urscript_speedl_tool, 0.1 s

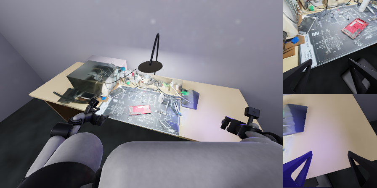R 494 500 249, 34 71 61, 87 1 -50, 89. L -247 552 360, 47 61 64, 81 0 -59, 89. Base. Camera 632, 0 72 69, 100 -1 0

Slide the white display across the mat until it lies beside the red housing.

speedl(in_tool([0.000, 0.000, 0.000, 0.00, 0.00, 0.00]), a=5) # right
rq_move(3) # right
speedl(in_tool([0.000, 0.000, 0.000, 0.00, 0.00, 0.00]), a=5) # left
rq_move(0) # left
set_base([0.041, -0.032, 0.02])
